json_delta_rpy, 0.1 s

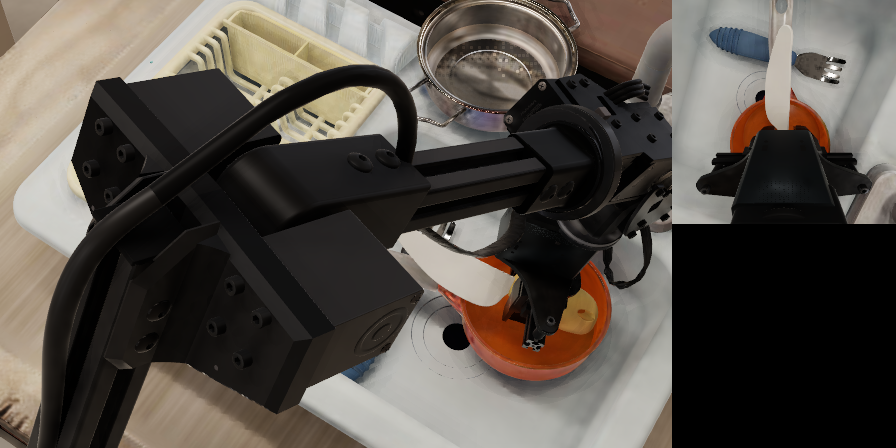R 326 -101 57, -8 19 -98, 95 31 -2, 20. Camera 14 -158 622, 44 27 -85, 53 -85 0

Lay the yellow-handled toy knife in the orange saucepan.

{"arm": {"position": {"x": 0.9, "y": -0.2, "z": -1.0}, "grip": 0.00}}
